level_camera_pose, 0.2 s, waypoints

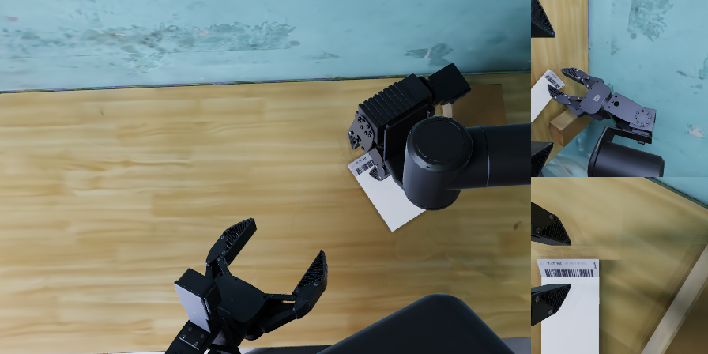R 172 1049 265, 0 100 1, 52 1 -85, 47. L 40 883 126, 56 28 78, 81 -38 -44, 108. Camera 1073, 0 98 22, 100 0 0
R543762316500600501552501415047 L510721281556528578581462456108

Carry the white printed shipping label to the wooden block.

R543763316500600500553500415046
